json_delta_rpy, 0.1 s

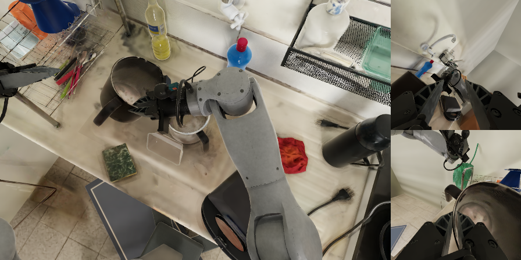R 355 214 318, -42 85 -32, 89 45 1, 4. L 298 323 460, 56 -82 7, -61 -35 71, 42. Camera 191 -45 867, 32 17 -93, 47 -89 0

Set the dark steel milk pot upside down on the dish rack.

{"right": {"position": {"x": 3.4, "y": -12.6, "z": 16.7}, "rotation": {"roll": 5.0, "pitch": 3.8, "yaw": -2.1}, "grip": 0.00}, "left": {"position": {"x": 3.1, "y": -9.9, "z": 0.0}, "rotation": {"roll": -0.5, "pitch": 0.4, "yaw": -1.3}}}
